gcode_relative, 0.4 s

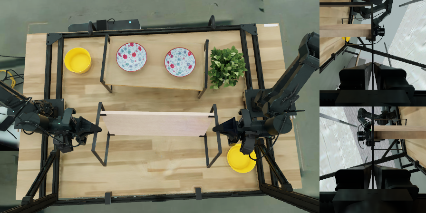R -117 -209 245, 3 100 1, -30 2 -95, 3. L -99 189 255, -12 -99 0, 29 -3 96, 3. Camera -185 -20 1029, 19 0 -98, -5 -100 -1

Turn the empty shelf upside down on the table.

T1 G91 G1 X16.3 Y0.9 Z-12.2 A-2.0 B15.5 C-5.6 S0.0
T2 G91 G1 X16.4 Y-0.3 Z-8.7 A5.1 B15.0 C6.2 S0.0
